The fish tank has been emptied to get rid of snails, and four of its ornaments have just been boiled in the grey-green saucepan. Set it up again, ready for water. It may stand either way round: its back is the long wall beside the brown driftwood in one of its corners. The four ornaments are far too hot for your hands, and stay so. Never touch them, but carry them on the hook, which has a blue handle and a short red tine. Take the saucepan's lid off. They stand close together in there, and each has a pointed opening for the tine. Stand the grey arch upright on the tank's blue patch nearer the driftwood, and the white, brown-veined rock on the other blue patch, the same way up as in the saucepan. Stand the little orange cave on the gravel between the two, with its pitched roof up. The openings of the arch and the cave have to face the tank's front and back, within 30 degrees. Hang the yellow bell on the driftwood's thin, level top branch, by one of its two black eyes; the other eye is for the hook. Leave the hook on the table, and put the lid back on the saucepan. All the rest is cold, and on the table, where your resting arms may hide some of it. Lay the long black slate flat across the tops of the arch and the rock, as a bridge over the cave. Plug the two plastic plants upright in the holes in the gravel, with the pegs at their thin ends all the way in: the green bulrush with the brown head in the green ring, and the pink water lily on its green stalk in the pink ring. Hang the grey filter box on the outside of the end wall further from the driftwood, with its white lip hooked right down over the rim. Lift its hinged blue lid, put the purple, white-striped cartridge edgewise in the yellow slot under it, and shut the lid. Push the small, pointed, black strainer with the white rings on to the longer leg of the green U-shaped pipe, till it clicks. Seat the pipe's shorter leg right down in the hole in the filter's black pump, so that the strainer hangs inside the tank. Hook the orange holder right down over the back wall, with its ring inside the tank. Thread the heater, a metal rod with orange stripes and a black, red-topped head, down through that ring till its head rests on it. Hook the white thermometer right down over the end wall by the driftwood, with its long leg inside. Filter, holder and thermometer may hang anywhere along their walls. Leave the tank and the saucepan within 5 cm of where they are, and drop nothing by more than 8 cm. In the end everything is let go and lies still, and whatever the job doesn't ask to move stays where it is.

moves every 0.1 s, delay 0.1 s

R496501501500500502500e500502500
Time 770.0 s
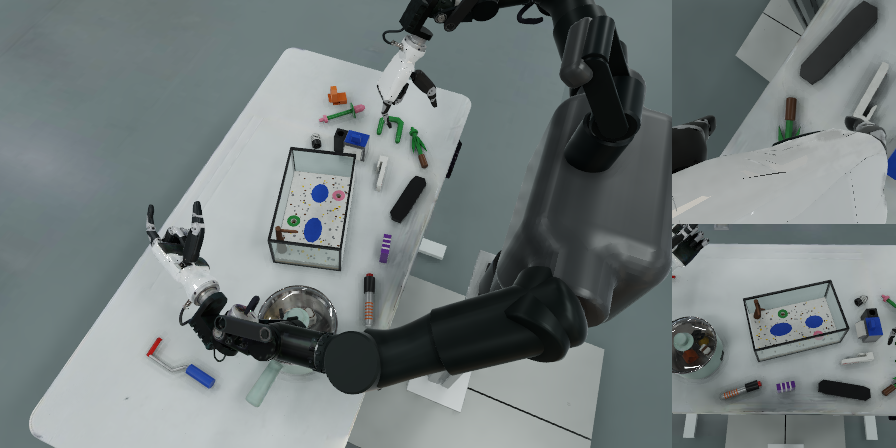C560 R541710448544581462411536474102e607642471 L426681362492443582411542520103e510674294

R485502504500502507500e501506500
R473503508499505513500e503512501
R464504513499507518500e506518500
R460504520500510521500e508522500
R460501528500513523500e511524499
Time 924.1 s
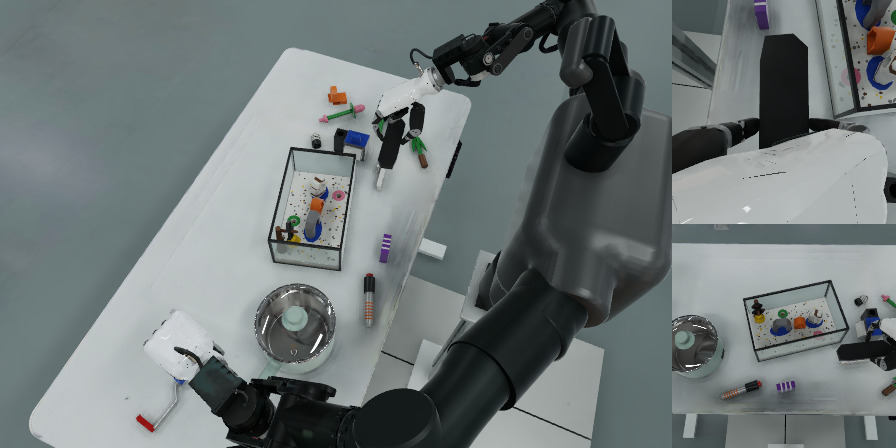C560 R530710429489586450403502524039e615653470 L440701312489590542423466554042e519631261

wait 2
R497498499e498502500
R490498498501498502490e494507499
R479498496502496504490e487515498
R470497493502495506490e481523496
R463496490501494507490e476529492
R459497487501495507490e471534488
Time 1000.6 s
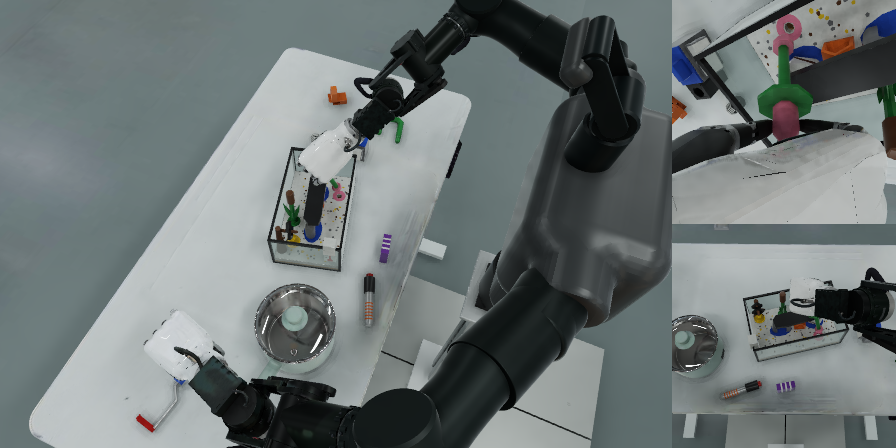C560 R490714411487590542442527423019e563638449 L440701312489590542423466554046e519631261

R513502508494501509490
R512502509495501508490
R511501508495500510490
R512503508495500509490
R510503507496501506490e510497508
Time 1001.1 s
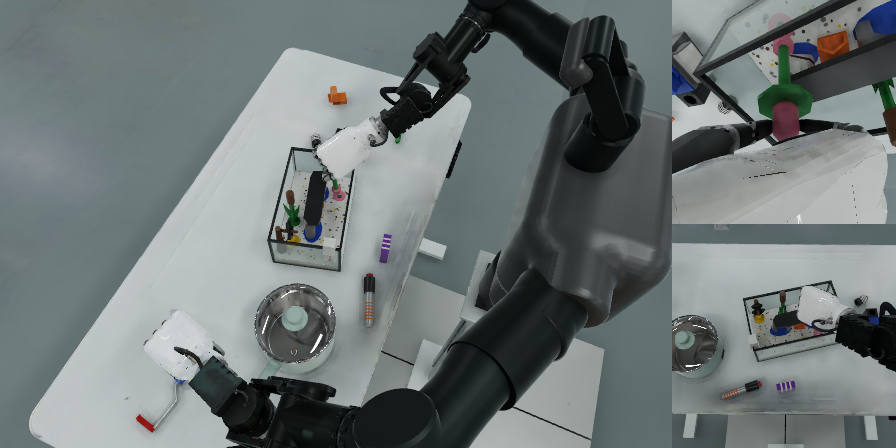C560 R495714412469589534440509421019e571642457 L440701312489590542423466554046e519631261

R508504505497501505490e505494504
R503498503498500506490
R504501503498500505490
R504504503498500503490
R503505502
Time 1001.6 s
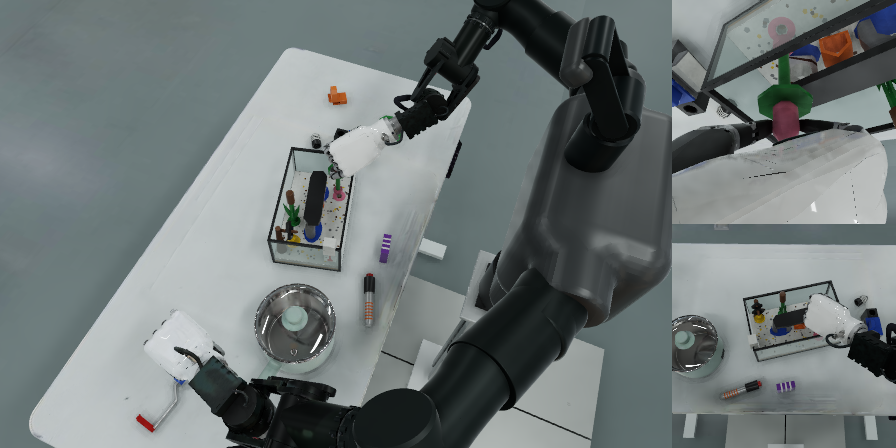C560 R499716414461587530439500420019e574642460 L440701312489590542423466554046e519631261

R501505502e496495497
R500504502e494494495
R497500499
R498501500
R499503500
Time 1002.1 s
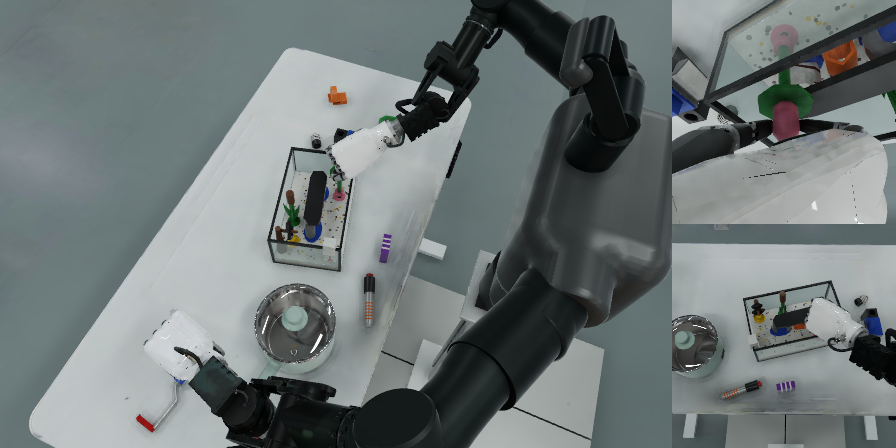C560 R499718414460587530439499421019e573642459 L440701312489590542423466554046e519631261

R500503500
R500503500
R500503500e496497496
R500503500e495496496
R499501500
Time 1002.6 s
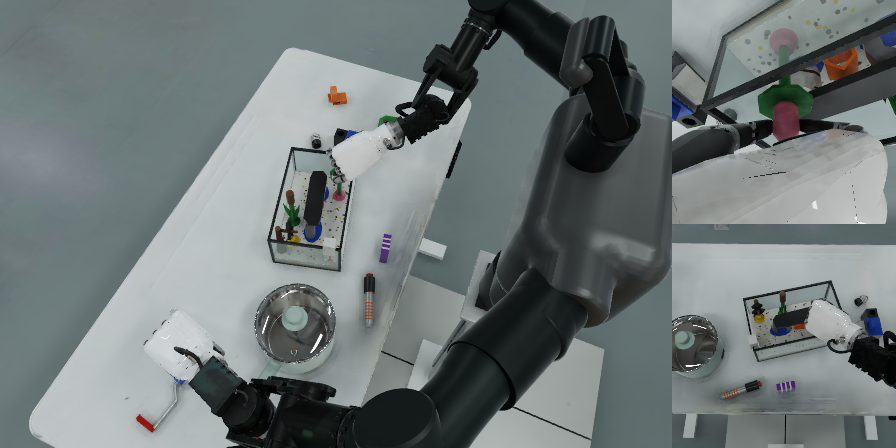C560 R499720414460587529439499421019e572642458 L440701312489590542423466554046e519631261

R499501501
R499501501
R499501500
R500502500
R500503501
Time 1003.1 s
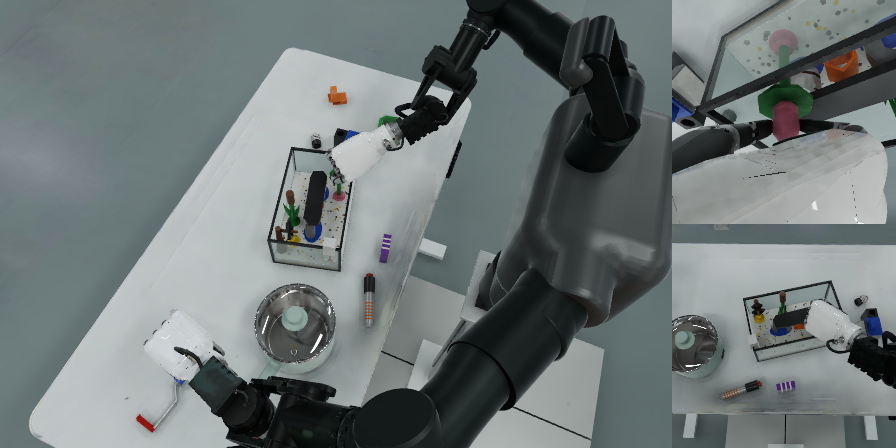C560 R499721414460587529439499421019e572642458 L440701312489590542423466554046e519631261

R500503501
R500502500
R500503501
R500503501
R501502501
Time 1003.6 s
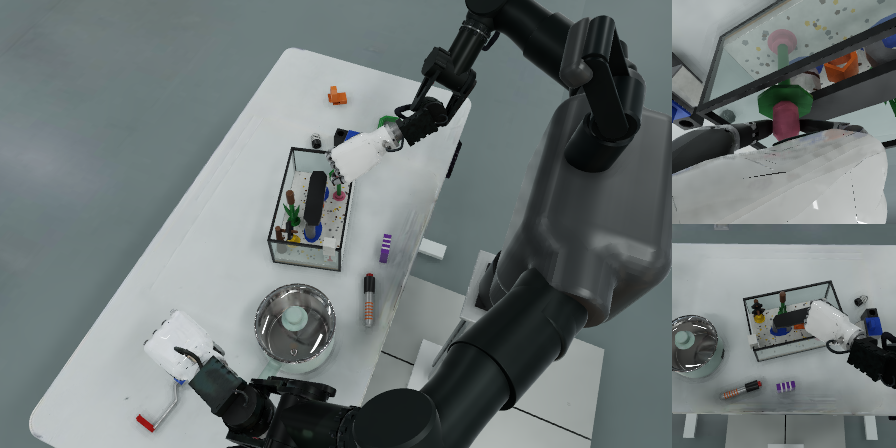C560 R499721414460587529439499420019e571643458 L440701312489590542423466554046e519631261

R502502500
R502502500
R502502501
R502502501
R501502500
R501502500
R501502501
R501502501
R501502500
R501502500
R501502500
R501502501500501500526
R501502501500501500526
R502502500500500499517
R499498498
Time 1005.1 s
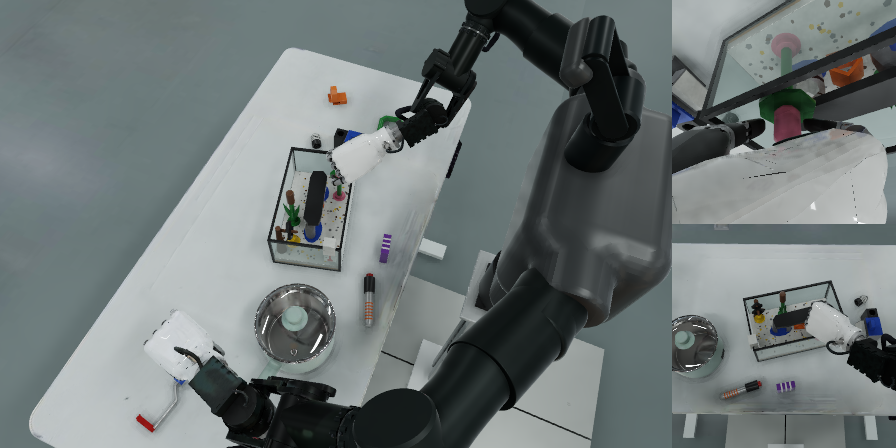C560 R500723415461587530439500421032e571643458 L440701312489590542423466554046e519631261

R498497499
R498497500
R498498500
R499492500
R499487500
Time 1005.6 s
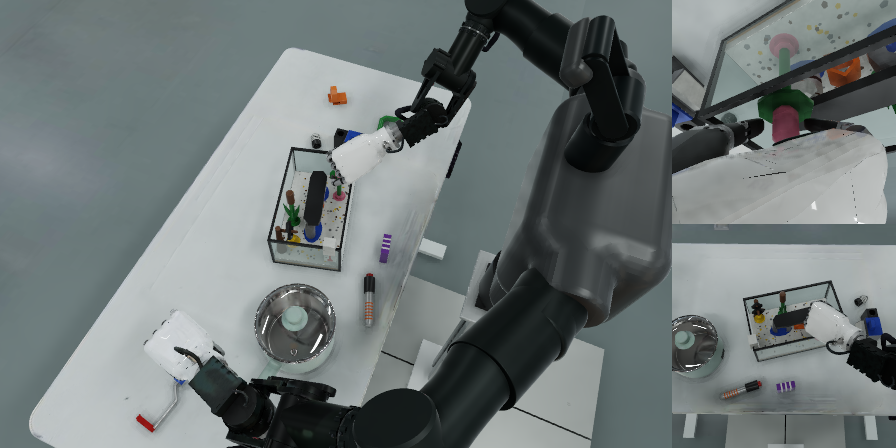C560 R499722414460587529439499421032e572643458 L440701312489590542423466554046e519631261

R499485502
R500485502
R500489502
R500489502
R500488502
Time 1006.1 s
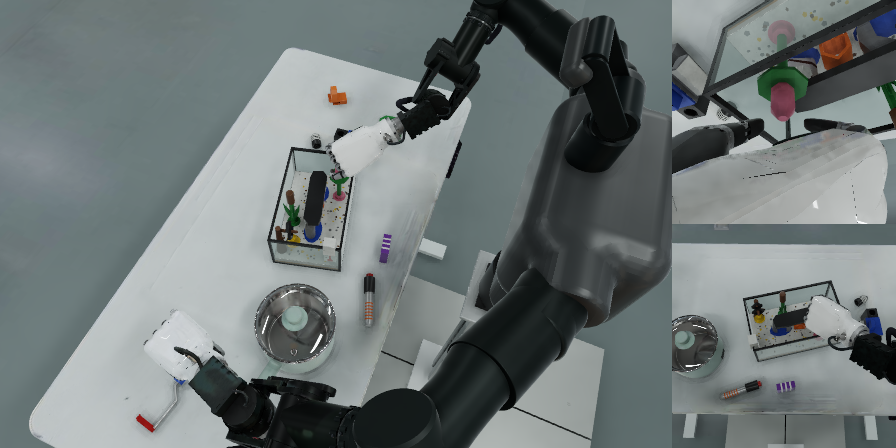C560 R499715414460587529439499421032e573639458 L440701312489590542423466554046e519631261

R499485502
R500485502
R500489502
R500495502
R500499502
